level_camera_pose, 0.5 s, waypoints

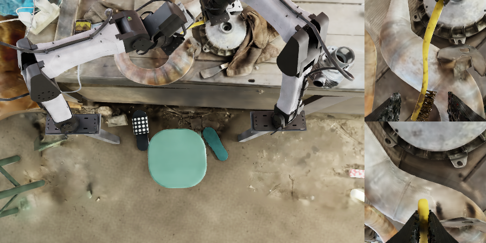R 80 737 500, -21 97 13, 35 20 -91, 9. L -30 702 424, 31 79 53, 65 23 -72, 45. Camera 904, -1 98 19, 100 1 0
R520684375479597513535520409009 L492675356531579553565523428045

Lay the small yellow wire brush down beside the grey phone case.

R520684375479597513535520409000 L500685364531579553565522428036
